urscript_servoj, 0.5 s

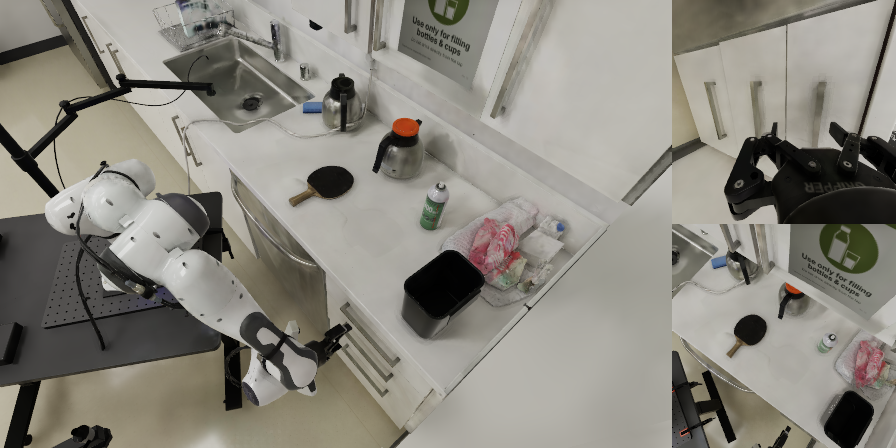R joints -57 58 10 -101 86 125 -67, 552 -327 -136, 79 43 -43, 38 20 90, 88. Camera 435 -736 980, 13 59 -79, 98 -21 0
servoj([-0.9987, 1.0067, 0.1770, -1.7622, 1.5023, 2.1814, -1.1675])
rq_move(0)

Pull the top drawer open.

servoj([-0.9661, 0.9704, 0.2183, -1.7873, 1.5728, 2.2341, -1.1639])
rq_move(1)
